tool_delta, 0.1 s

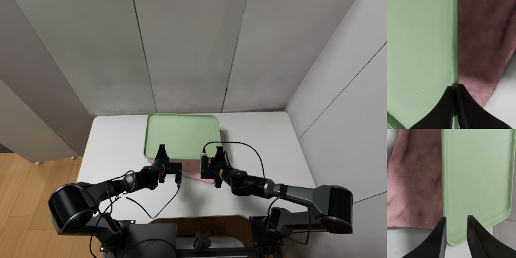R 92 777 348, -31 70 64, 2 -67 74, 20. L -103 833 383, 12 75 65, -2 66 -75, 6. Camera 981, 2 84 55, 100 -2 0

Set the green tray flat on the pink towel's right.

R503500500500501498499 L505484491504502497494
